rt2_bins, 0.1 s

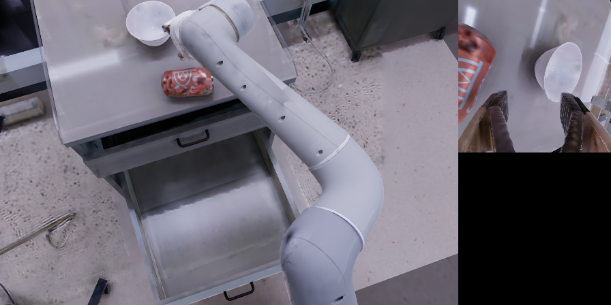R 803 -93 116, 61 18 -77, 73 22 64, 55. Camera 244 3 829, 34 -14 -93, -38 -93 0

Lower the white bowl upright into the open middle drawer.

0 129 128 127 128 128 128 169
